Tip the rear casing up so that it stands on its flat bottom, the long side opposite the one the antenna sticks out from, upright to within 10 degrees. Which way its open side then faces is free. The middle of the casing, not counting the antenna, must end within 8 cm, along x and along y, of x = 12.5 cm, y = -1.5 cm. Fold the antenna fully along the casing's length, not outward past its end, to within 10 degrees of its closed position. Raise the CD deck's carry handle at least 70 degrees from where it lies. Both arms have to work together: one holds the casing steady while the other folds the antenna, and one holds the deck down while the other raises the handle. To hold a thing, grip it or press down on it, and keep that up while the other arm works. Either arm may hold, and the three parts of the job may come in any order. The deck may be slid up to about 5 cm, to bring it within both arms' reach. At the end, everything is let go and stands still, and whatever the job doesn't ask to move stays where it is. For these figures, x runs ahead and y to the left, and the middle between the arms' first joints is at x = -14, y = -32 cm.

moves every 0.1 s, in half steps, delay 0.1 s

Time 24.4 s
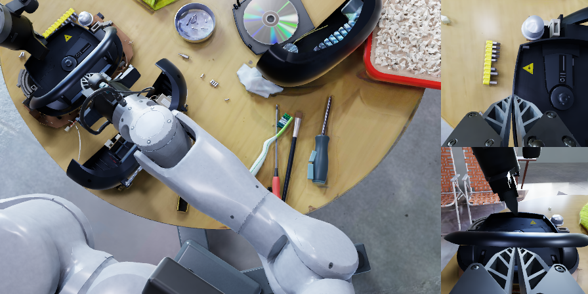C578 R430742334434544560567500574000e532702245 L408755353521596520578496437003e379660272

R477474523509502510500
R477480521506500507500
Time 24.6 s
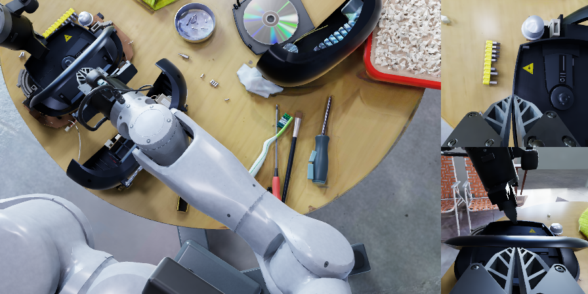C578 R428740336432540562568500574000e530702245 L408755353521596520578496437003e379660272

R478486520
R478486520
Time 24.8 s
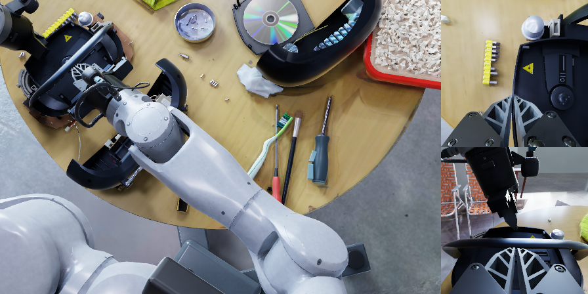C578 R426739338431537562567500574000e528701246 L408755353521596520578496437003e379660272

R484488517
R489490511
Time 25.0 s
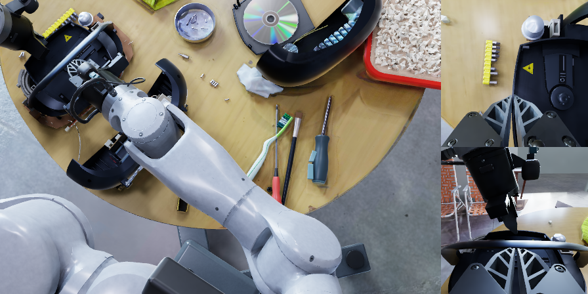C578 R424738339431537562567500574000e525700247 L408755353521596520578496437003e379660272

R494492508
R497492505
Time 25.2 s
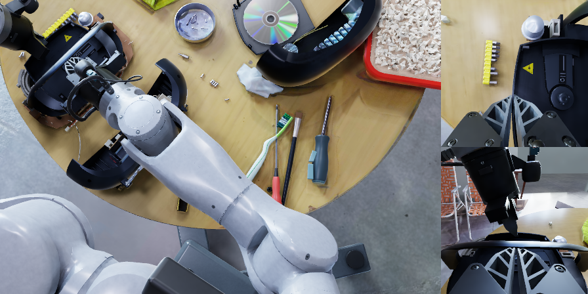C578 R423738340431537562567500574000e524700248 L408755353521596520578496437003e379660272

R507488496
R517486487
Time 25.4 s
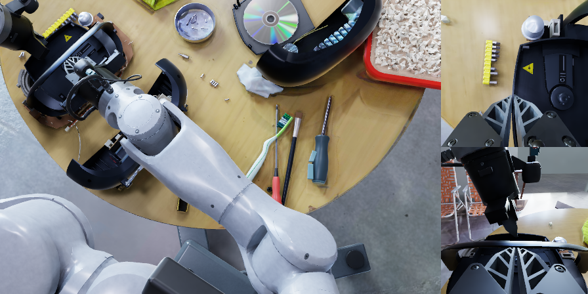C578 R423737340431537562567500574000e525700248 L408755353521596520578496437003e379660272

R537476474
R550472464
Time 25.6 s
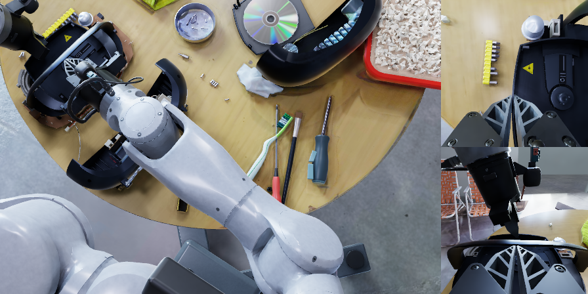C578 R425735338431537562567500574000e528701247 L408755353521596520578496437003e379660272

R547474467
R539480475
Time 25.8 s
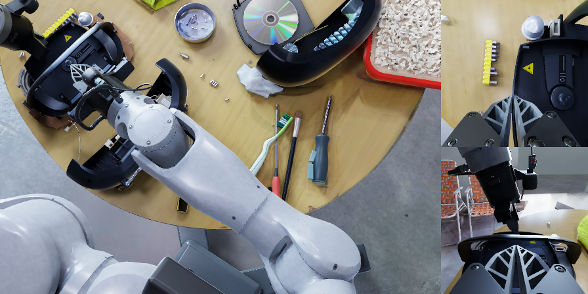C578 R429732334431537562567500574000e534702245 L408755353521596520578496437003e379660272

R522488488
R510494497
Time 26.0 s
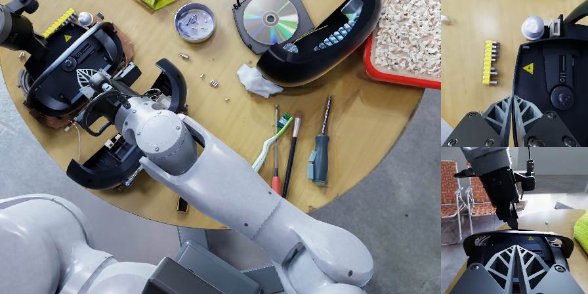C578 R432731331431537562567500574000e538703243 L408755353521596520578496437003e379660272

R503498503
R503498503
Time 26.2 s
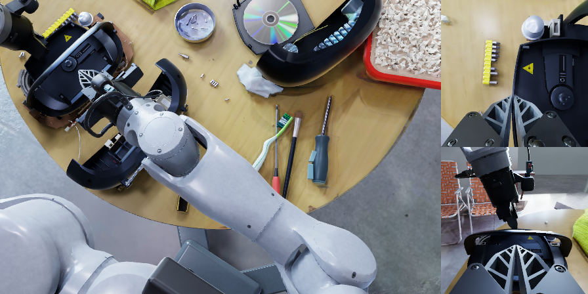C578 R433731331431537562567500574000e539703243 L408755353521596520578496437003e379660272

R503498503
R503498503
R503498503
R503498503
hold
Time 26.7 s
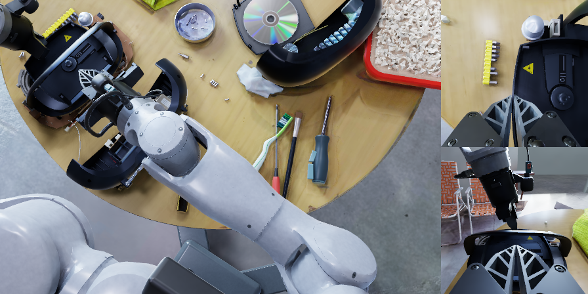C578 R433730331431537563567500574000e539703243 L408755353521596520578496437003e379660272

hold
hold
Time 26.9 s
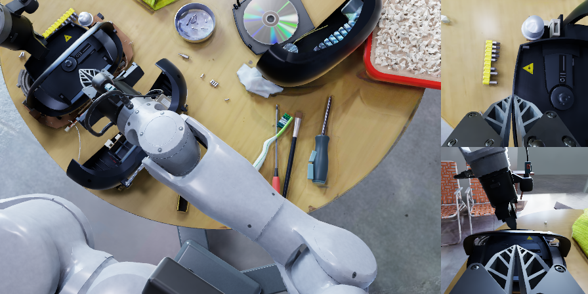C578 R433730331431537563567500574000e539703243 L408755353521596520578496437003e379660272

hold
R508500492498500499500 L500500500502500499530
R517498485 L500500500502500499530
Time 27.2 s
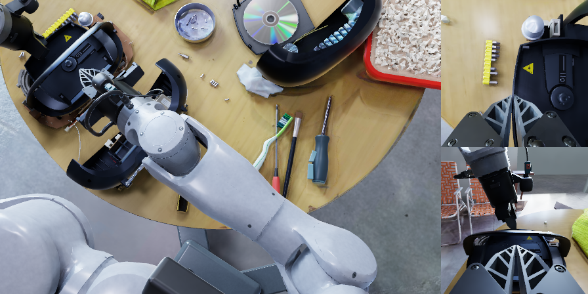C578 R433730332431537563567500574000e539703243 L408755353521596520578496437003e379660272

R535494468499496498500 L498494501501500502522
R550494454497494497500 L496488501
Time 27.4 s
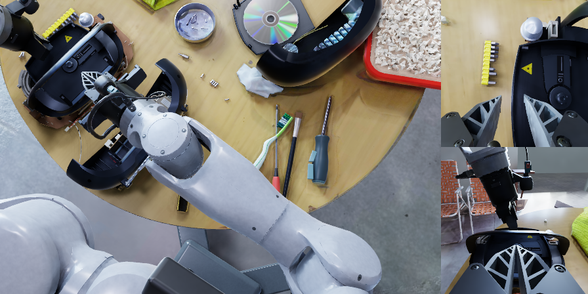C578 R435730329431538562567500574000e542704241 L408754353522595520578496437029e378660271

R564494446497492495500 L495472497
R570490442497492495500 L492462492502500499500
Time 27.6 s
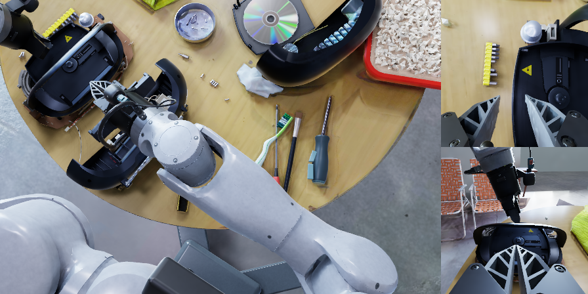C578 R440729324430540559565500576000e548704239 L408753353521596520578496437031e378660270

R573490439497494495500 L488446493505500497500
R573490439497494495500 L485440490507498494500
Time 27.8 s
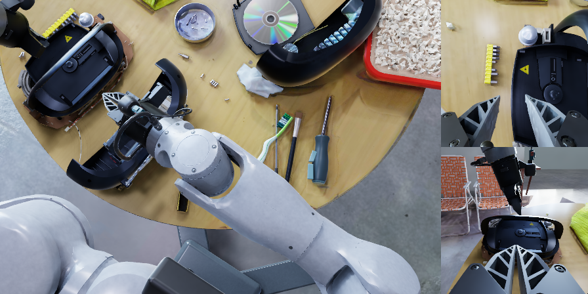C578 R446728318429542557563500578000e556703235 L408748352522595521577496437031e377660268

R572492437497492495500 L483436492511498493500
R573492439497492495500 L481440491513498493500
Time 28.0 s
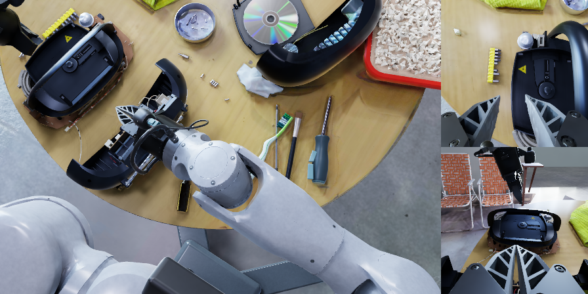C578 R453727311428544554560500580000e563702231 L407742351524594524577496437031e376661263

R573492439496494493500 L484456494511498493500e495518458
R573492439496494493500 L488472495507498496500e499520471
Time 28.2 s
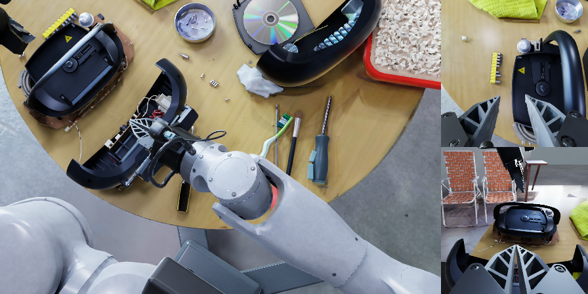C578 R460726305427546551558500582000e570700226 L405736350527592527577496437031e375661258

R568492443498494494500 L496484501
R565494450498494494500 L499494502
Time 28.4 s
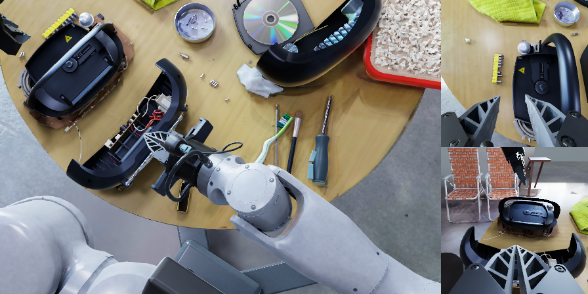C578 R466724299427548549556500583000e576697221 L404734350528591529578496437031e375663256

R548496462
R533496477499498498500
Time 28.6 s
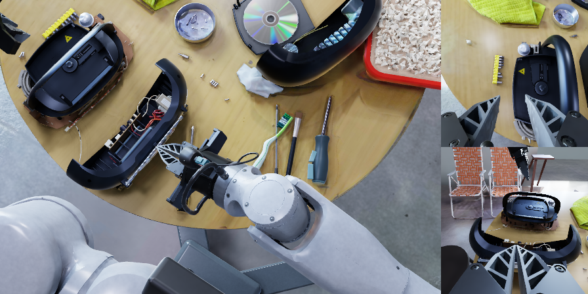C578 R472724294427549547554500584000e581694216 L404733350528591530578496437031e375663255

R514498490
R506498498
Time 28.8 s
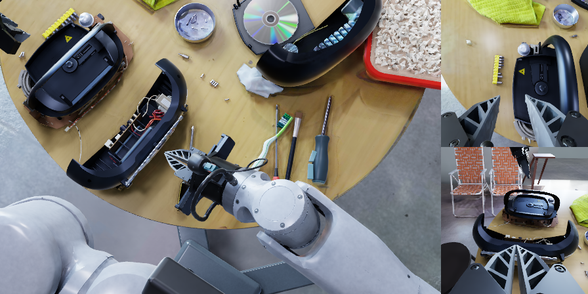C578 R474724292427550546553500585000e583692214 L404733350528591530578496437031e375663255

hold
hold
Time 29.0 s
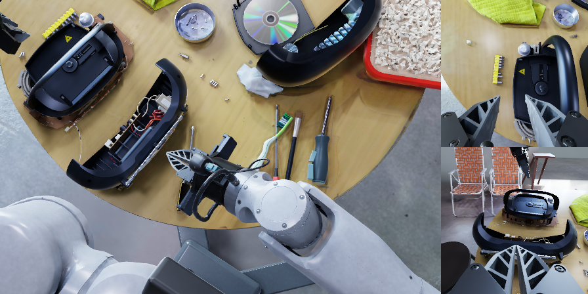C578 R475724292427550546553500585000e584692214 L404733350528591530578497437031e375663255

hold
hold
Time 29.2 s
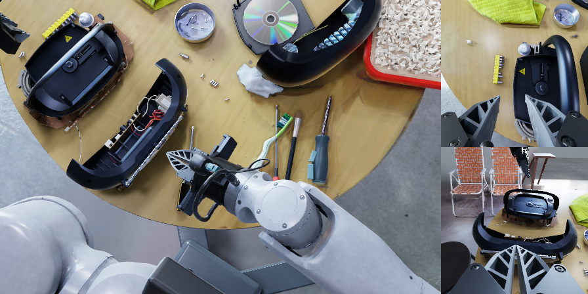C578 R475724292427550546553500585000e584692214 L404733350528591530578497437031e375663255

hold
hold
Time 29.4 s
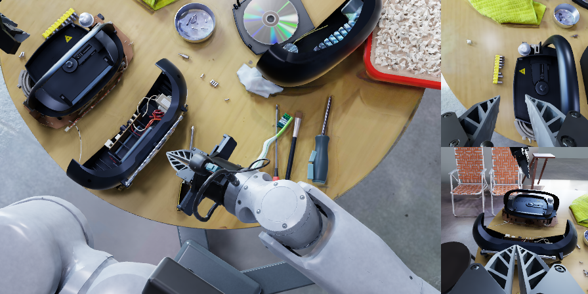C578 R475724292427550546553500585000e584692214 L404733350528591530578497437031e375663255

hold
hold
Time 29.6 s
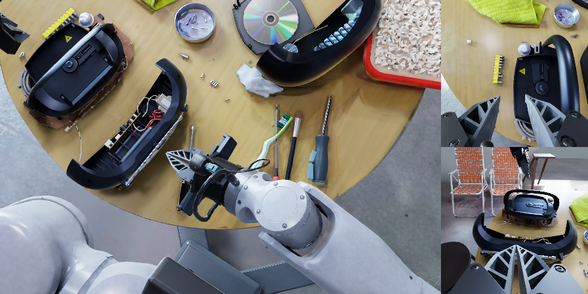C578 R475724292427550546553500585000e584692214 L404733350528591530578497437031e375663255

hold
hold
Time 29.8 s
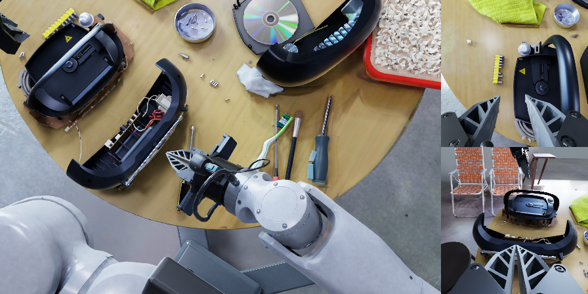C578 R475724292427550546553500585000e584692214 L404733350528591530578497437031e375663255

hold
hold
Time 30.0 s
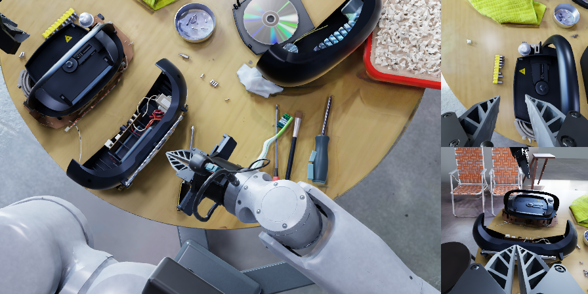C578 R475724292427550546553500585000e584692214 L404733350528591530578497437031e375663255

done
